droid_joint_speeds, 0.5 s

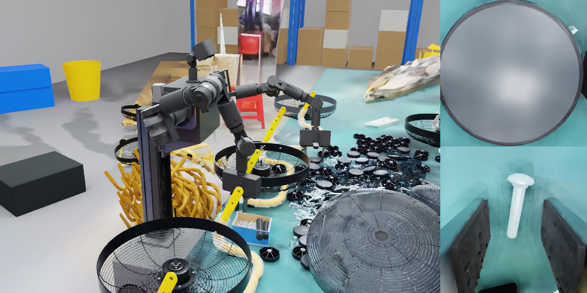R joints 24 76 102 95 -40 24 135, 393 -305 17, 0 2 -100, -96 26 1, 28. L joints -10 66 54 -42 26 -64 -100, 621 334 22, 6 -27 -96, -97 -24 1, 79. Torso joints 479. Base. Head 0 60. Camera 787 -1782 849, -29 89 -34, 95 31 0

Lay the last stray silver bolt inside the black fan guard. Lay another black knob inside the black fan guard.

[0.00, 0.00, 0.00, 0.00, 0.00, 0.00, 0.00, 1.00, 0.01, 0.00, 0.00, 0.01, -0.01, 0.00, 0.02, 0.72, 0.000, 0.000, 0.000, 0.000, 0.00, 0.00]
